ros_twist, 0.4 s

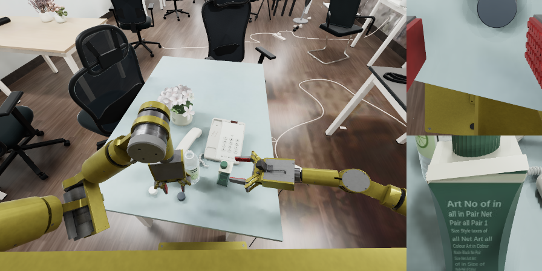R 385 -110 117, 31 88 -36, 94 -34 0, 82. L 320 98 94, -1 0 -100, 11 -99 0, 50. Base. Head 0 50. Camera 63 2 685, 65 -1 -76, -1 -100 0

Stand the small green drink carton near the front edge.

right_twist: {linear: {x: -0.013, y: -0.034, z: 0.026}, angular: {x: 0.00, y: 0.00, z: 0.00}}
right_gripper: {position: 0.083}
left_twist: {linear: {x: 0.007, y: 0.028, z: 0.034}, angular: {x: 0.00, y: -0.01, z: -0.01}}
left_gripper: {position: 0.051}
cmd_vel: {linear: {x: 0.000, y: 0.000}, angular: {z: 0.000}}
head: {pan: 0.00, tilt: 0.00}
